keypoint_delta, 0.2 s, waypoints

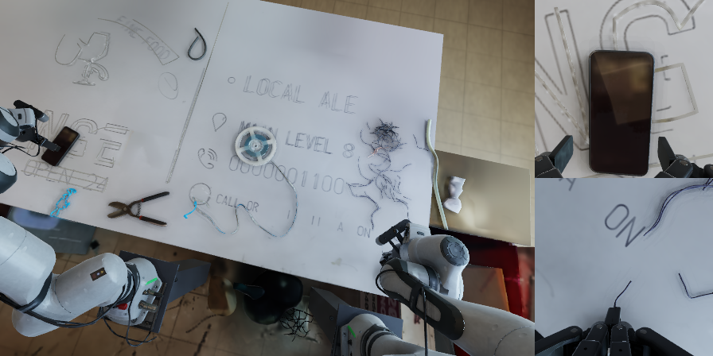R 427 1012 -27, -5 100 -5, 86 7 51, 3. L -877 1024 404, 0 100 0, 89 0 -46, 89. Camera 1076, 0 97 25, 100 0 0

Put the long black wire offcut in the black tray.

R522498477497499493487500491 L500500499495500502503499498
